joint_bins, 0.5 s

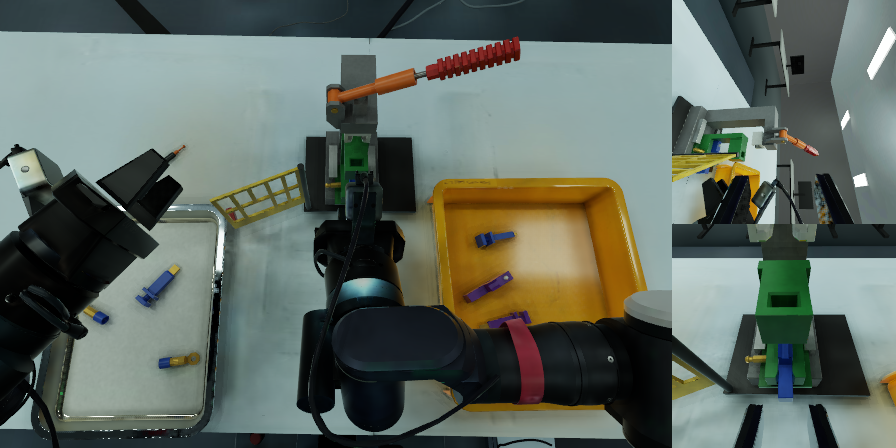R joints -46 -24 80 -104 32 88 6, 304 -17 97, 82 2 -58, 2 -100 0, 31. L joints 21 42 1 -129 -38 -20 -63, 287 190 270, 78 -61 -10, 2 -13 99, 47. Camera 139 14 612, 29 0 -96, 1 -100 1

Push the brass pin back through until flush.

128 128 128 128 128 128 128 172 128 128 128 128 128 128 128 25
